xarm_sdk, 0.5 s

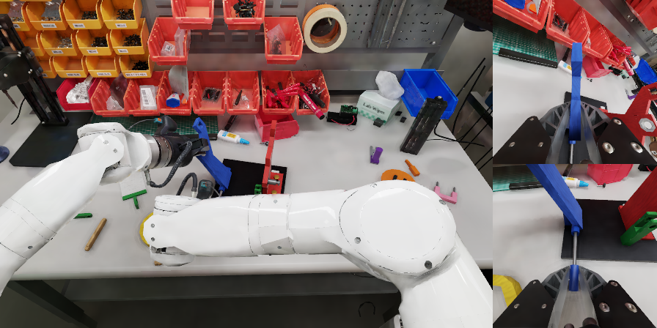R 482 163 23, 62 -4 -79, -4 -100 1, 14. L 618 205 118, 68 -42 -60, -6 -85 53, 12. Camera 85 38 672, 67 7 -74, 10 -99 0
right.set_servo_cartesian([482.3, 163.1, 22.8, 179.1, -38.0, -1.9])
right.set_gripper_position(142)
left.set_servo_cartesian([618.4, 205.4, 117.8, 138.4, -37.1, 24.2])
left.set_gripper_position(124)

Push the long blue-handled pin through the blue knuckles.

right.set_servo_cartesian([485.8, 163.8, 20.5, 179.0, -37.3, -1.6])
right.set_gripper_position(0)
left.set_servo_cartesian([617.6, 204.0, 116.9, 138.4, -37.0, 24.1])
left.set_gripper_position(0)
